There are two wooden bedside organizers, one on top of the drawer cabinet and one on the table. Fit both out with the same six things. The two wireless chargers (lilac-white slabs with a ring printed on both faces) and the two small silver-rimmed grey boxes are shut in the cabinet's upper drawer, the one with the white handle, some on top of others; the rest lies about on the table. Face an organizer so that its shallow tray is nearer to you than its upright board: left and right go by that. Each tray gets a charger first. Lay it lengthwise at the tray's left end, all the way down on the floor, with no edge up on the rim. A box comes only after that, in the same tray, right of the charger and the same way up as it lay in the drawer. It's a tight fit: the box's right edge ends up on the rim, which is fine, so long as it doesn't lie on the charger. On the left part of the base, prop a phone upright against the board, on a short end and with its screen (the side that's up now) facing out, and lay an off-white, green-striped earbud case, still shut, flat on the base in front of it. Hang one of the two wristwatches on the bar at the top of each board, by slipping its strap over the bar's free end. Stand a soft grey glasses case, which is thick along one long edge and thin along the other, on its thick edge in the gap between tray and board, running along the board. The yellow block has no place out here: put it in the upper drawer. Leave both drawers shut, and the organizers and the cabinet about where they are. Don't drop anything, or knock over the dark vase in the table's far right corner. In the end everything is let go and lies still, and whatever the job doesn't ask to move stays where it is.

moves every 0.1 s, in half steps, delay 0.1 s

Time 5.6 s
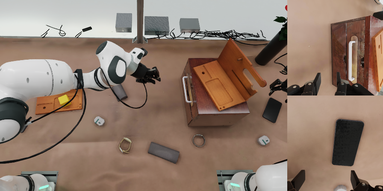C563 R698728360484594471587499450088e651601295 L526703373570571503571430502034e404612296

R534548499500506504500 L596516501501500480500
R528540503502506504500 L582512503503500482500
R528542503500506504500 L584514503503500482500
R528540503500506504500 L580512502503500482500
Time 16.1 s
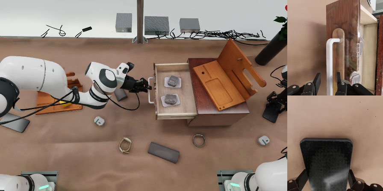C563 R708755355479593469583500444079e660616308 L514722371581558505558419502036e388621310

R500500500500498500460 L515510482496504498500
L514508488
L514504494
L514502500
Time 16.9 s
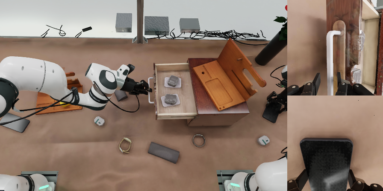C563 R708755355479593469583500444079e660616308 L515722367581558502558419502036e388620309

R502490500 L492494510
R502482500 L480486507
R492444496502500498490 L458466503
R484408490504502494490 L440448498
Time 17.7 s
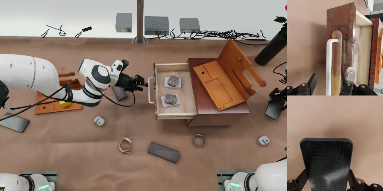C563 R704742355482594472582499443079e655607300 L508716371583556503555417505057e383616307

R463426467508508486490 L405488453488494510526
R467428467508510484490 L405490453486494512514
R467422469511510482490 L397490453484492512500
R475432477510510486490 L411490459486494510500
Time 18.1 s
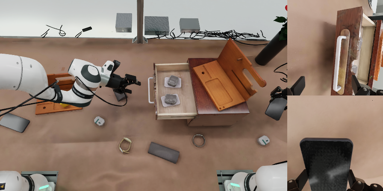C563 R697731351487596476581497441079e649596288 L497715368582557502556418511089e377610303

R471424477512510486490 L405490459486492510500
R471420475512510484490 L403490457484492512500
R469412473513510482490 L395492455482490511500
R475426479512510486490 L411492459486492512500
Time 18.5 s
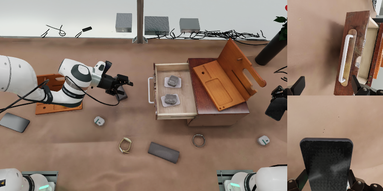C563 R692722348492598480579494439079e645590275 L487714366582558501556419518089e373605298

R471424479514510486490 L407494459486492512500
R469420479514510484490 L403494457484492512500
R465414477515510482490 L395496457482490511500
R470426485512510486490 L409496461486492512500
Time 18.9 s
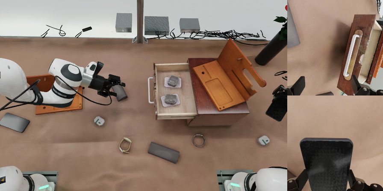C563 R686712344497599485577493437079e643585261 L477713363581558499557421525089e371600292

R467422483514510486490 L405498461486490514500
R467416479514510486490 L403500459484490513500
R463408475512512484490 L395500457482490513500
R473420477510510486490 L407500463486492514500
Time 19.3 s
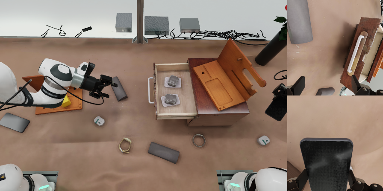C563 R680703342503600491575492434079e640584246 L467713361581559498557424531089e369597287

R471416475510510486490 L403502463486490514500
R471414473512510484490 L401504461484490513500
R467408471512512484490 L393504459482490513500
R477422475510512486490 L407504461484492513500
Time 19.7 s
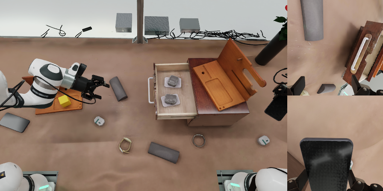C563 R673693339508600495573491432079e637585233 L456712359580560498556426538089e369594281

R475418473512512486490 L403506461484492515500
R475416473512512484490 L399508459484492515500
R469408471513512482490 L391510455481492517500
R479420477512512484490 L403510457484494515500
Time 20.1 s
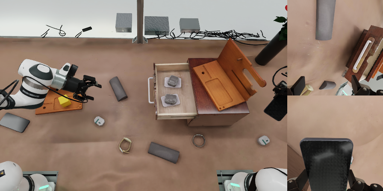C563 R666684335513599500571490430079e634589221 L446712358580560497555429544089e369592277

R475418477512512484490 L401510457482494515500
R473414475514512484490 L399510455482492515500
R467408475515512482490 L393510453479492517500
R475420479512510484490 L407510455482494515500
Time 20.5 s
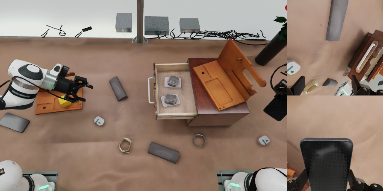C563 R659674332520598504567489427079e631593210 L434713356579561496554433551089e368590274

R469418481512510484490 L407510455482494515500
R463416483514512486490 L403510453480492515500
R453410483514512484490 L395512451480492515500
R458420487512510488490 L409510453482494515500
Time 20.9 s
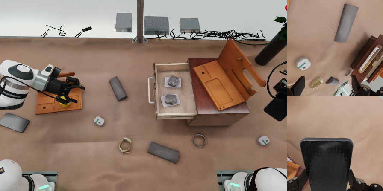C563 R655667329527596508565488425079e629597203 L425713355578562495554437556089e367590272

R450414490512510490490 L409510453482494515500
R442410496514510490490 L407510451480492515500
R432404498514510490490 L400510449478492515500
R440416500512508494490 L413508451482494513500
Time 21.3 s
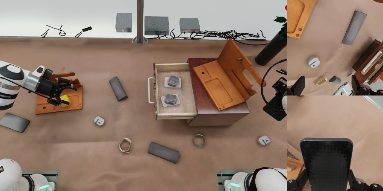C563 R648658327535593512561487422079e627601199 L414714353577563494553441561089e365590272

R434422506512508494490 L407510451480492513500
R428424510512510494490 L403512451478492513500
R422426514512510494490 L399514451476492513500
R413432525512510494490 L393514451476490513500
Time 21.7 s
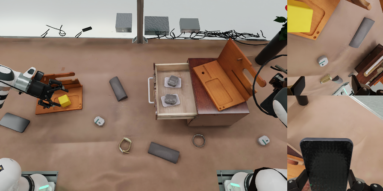C563 R640650327542590516558487420079e625602197 L402716351576564493552447567089e363590271

R411440537512510494490 L391514453476490511500
R417450545510510496490 L395514457476490511500
R420466560508510496490 L395516459474492509500
R426478574508510496490 L395520461474492509500
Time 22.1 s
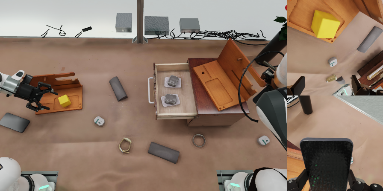C563 R630645329548585521555489417079e622602198 L388718347574566491550454573089e360590270

R433484582506510496490 L401524465474492507500
R439492594508510496490 L401528465474490505500
R445498602510510494490 L401532465472490505500
R453498603510508492490 L405532465472492505500
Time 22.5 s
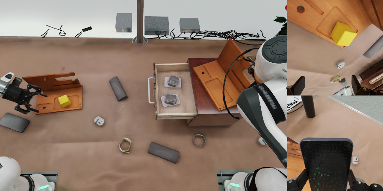C563 R621646336553582523552490415079e618598205 L374720344573568490548461579089e355591271

R457502605510508490490 L403534465472492505500
R459504605510508492490 L401534467472492505500
R461506605512508492490 L405534467474492505500
R465510607512506492490 L403536465474490505500
